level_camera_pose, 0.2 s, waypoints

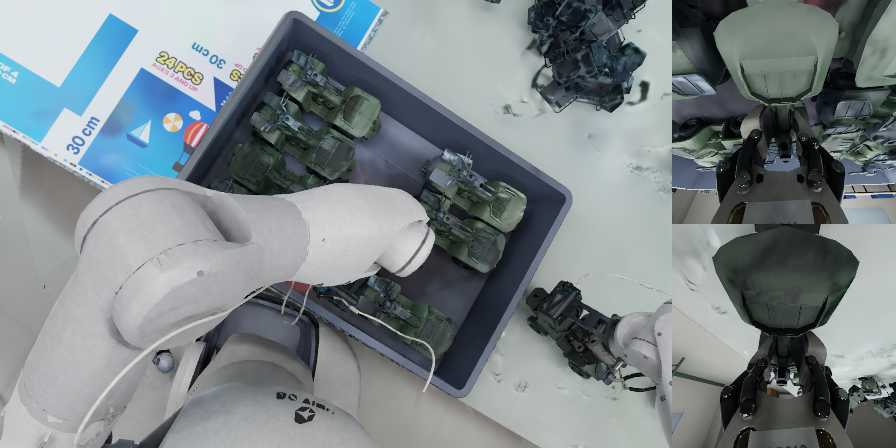R 565 877 -143, 11 99 -12, 70 1 72, 28. L 156 884 42, 1 100 4, -84 -2 55, 27. Camera 956, 14 99 6, 99 -14 0
R641719214511599488570501572028 L539721260501600504416498555027

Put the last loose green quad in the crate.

R641711215512599489569500572000 L539723261501600504416499555042
